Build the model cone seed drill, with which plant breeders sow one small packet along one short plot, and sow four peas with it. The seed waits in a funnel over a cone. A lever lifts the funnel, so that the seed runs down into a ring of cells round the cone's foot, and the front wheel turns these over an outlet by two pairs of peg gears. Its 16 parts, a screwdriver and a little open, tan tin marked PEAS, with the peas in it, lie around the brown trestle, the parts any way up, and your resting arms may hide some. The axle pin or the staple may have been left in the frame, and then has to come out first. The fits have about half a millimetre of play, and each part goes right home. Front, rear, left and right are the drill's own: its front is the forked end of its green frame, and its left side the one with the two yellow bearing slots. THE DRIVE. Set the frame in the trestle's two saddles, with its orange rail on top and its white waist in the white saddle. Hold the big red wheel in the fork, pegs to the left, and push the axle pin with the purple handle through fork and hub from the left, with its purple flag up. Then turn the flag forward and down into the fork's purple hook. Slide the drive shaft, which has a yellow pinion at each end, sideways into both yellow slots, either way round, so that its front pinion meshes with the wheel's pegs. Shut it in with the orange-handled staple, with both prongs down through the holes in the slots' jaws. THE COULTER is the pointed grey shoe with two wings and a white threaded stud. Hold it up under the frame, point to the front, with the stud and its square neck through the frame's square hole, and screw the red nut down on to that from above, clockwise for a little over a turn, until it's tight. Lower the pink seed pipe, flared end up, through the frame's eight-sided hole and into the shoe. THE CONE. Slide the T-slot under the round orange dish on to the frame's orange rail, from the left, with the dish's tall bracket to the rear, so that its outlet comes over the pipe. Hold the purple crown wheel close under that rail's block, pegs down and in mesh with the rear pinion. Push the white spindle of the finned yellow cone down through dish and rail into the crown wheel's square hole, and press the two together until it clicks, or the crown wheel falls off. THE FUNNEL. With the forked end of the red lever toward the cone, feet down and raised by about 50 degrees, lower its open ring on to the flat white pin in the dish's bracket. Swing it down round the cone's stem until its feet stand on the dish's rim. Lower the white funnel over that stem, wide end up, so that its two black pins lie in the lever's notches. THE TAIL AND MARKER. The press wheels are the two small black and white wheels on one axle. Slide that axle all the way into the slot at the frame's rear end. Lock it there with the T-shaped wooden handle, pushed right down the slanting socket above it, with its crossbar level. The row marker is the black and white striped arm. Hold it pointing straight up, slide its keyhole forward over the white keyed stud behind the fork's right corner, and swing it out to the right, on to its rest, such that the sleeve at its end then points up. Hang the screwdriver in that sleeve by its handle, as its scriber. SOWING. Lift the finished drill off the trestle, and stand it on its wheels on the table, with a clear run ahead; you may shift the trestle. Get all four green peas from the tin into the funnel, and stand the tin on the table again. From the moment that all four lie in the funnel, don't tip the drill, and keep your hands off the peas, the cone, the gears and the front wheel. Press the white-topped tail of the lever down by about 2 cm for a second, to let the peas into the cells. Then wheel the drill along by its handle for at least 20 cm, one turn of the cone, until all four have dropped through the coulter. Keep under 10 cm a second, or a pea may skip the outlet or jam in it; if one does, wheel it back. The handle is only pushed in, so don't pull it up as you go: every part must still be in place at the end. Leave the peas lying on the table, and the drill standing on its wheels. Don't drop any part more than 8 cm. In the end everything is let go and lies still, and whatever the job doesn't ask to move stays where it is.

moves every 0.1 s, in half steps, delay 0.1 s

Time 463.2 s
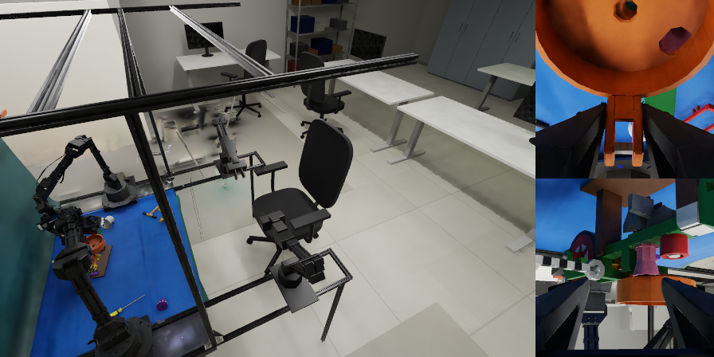C539 R259752448559567454559503581049 L291750449494596527403500477021

L491498500
L494498499
hold
hold
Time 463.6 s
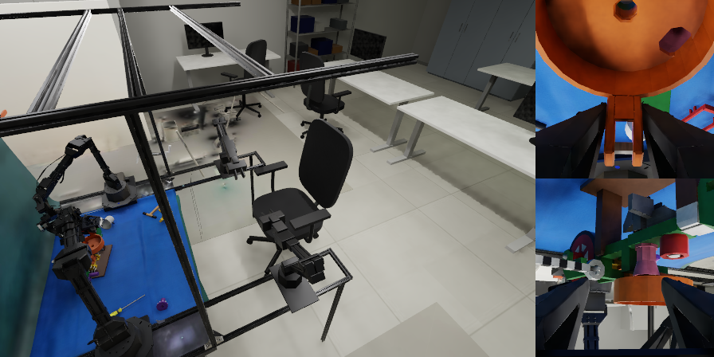C539 R259752448559567454559503581049 L290750449494596527403500477021

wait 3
L498500499499500502520
L500500500499500502520
L498498499500500500516
hold
hold
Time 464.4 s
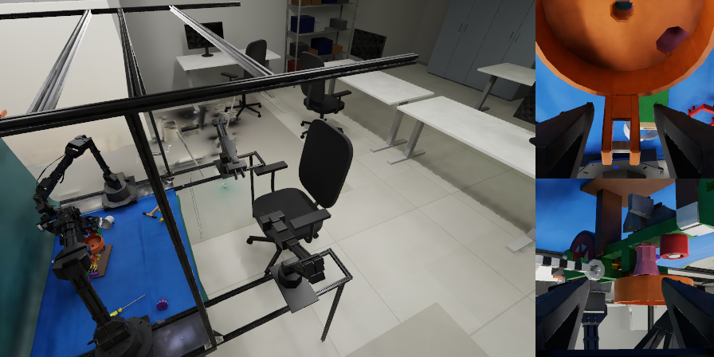C539 R259752448559567454559503581049 L290750449493596527403500477040

hold
hold
L507490494497502496500
L512480488
L507460490
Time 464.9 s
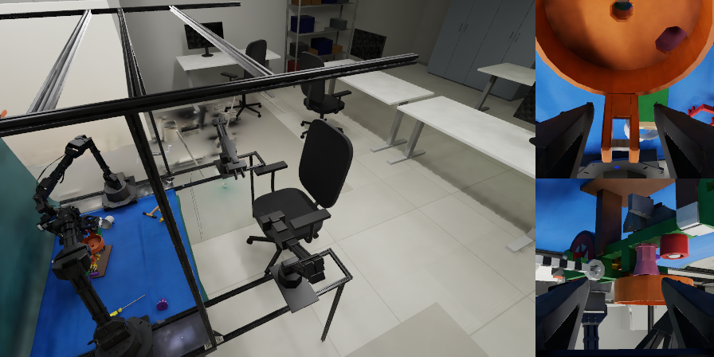C539 R259752448559567454559503581049 L291750448495597525403501477040

L502444492504500502500
L498450495507500503500
L499464497505500503500
L500476500
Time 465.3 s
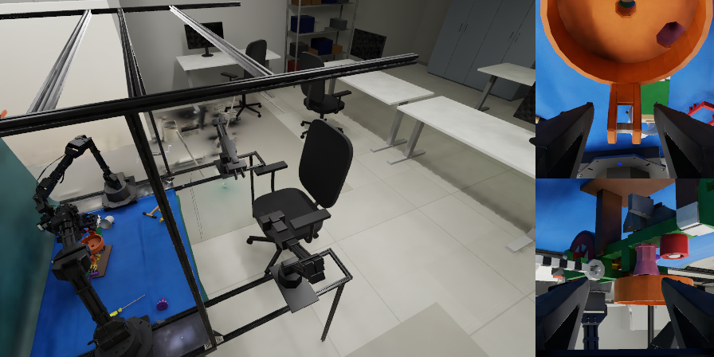C539 R259752448559567454559503581049 L291745448495597526403501478040

L501480498
L501484498
L501484498
L501488498
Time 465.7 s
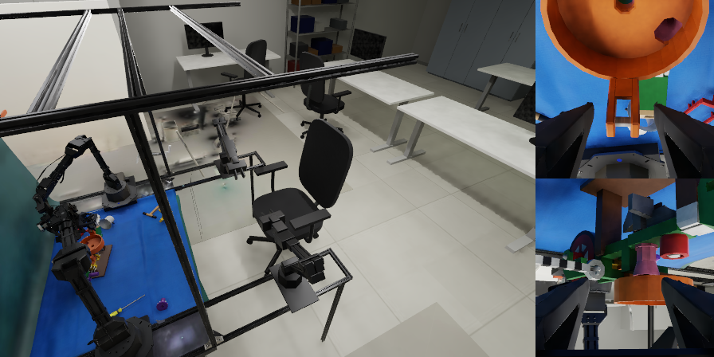C539 R259752448559567454559503581049 L291744448495596526403501478040

L501492498
L500496500
hold
hold
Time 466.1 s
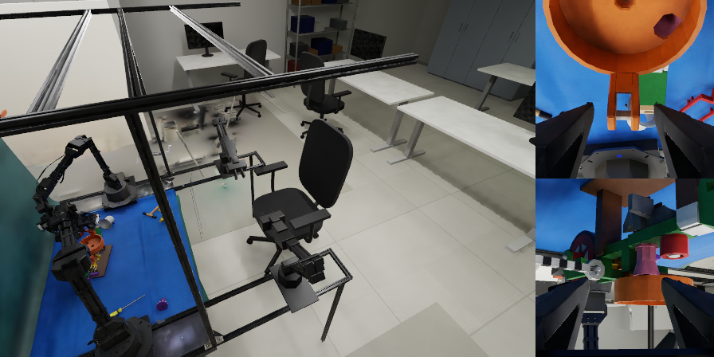C539 R259752448559567454559503581049 L291743448495596527402501478040

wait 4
R523484508495496506500 L503486499499510511500
R548470516492490512500 L504474500498520519500
R548470516493490510500 L506476501497518516500
R556468522490488513500 L508482502495518515500
R560468528486490516500 L506478501496518518500
